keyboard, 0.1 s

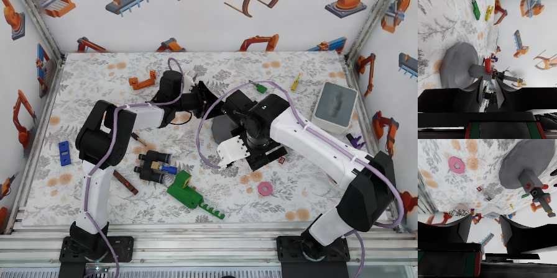R 176 773 436, 15 96 25, -45 -16 88, 71. L 51 842 603, 91 28 31, 27 -96 8, 29. Camera 948, 1 87 50, 100 -1 0

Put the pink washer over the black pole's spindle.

R> d3 f6 s5 k1 e2 j3 L> r1
